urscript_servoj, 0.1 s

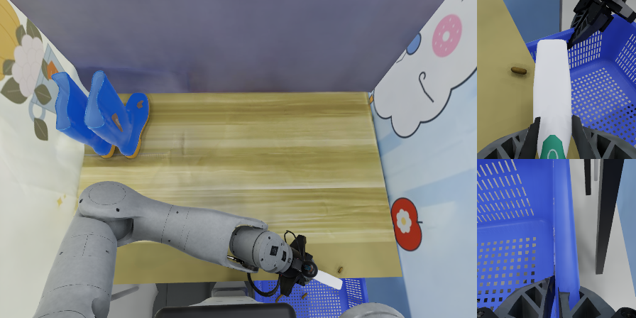R joints -151 -92 141 -84 13 -10 61, -30 -405 -71, 67 13 -73, -1 -98 -19, 2. L joints 38 -77 15 -110 -40 38 -10, 85 -228 62, -27 -66 -70, -92 39 0, 26. Camera 142 -8 856, 33 -3 -94, -3 -100 2
servoj([-2.6288, -1.5991, 2.4566, -1.4702, 0.2228, -0.1761, 1.0657]) # right
rq_move(248) # right
servoj([0.6597, -1.3515, 0.2624, -1.9152, -0.7015, 0.6557, -0.1703]) # left
rq_move(175) # left

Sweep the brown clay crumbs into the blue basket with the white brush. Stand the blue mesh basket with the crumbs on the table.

rq_move(255) # right
servoj([0.6595, -1.3525, 0.2638, -1.9110, -0.7013, 0.6528, -0.1749]) # left
rq_move(255) # left
